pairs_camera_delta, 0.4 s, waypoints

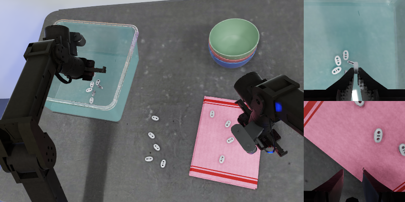R 278 98 801, 14 47 87, -47 -75 47, 25. L -192 -85 931, 28 10 95, 95 12 -29, 5. Camera 844, -15 -47 -87

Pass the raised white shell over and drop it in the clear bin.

R: position x=+3 y=+3 z=+0 rotation rx=-0.7 ry=+0.9 rz=-0.3 grip=+1 | L: position x=-6 y=+7 z=+58 rotation rx=-0.7 ry=-3.0 rz=+1.3 grip=+17
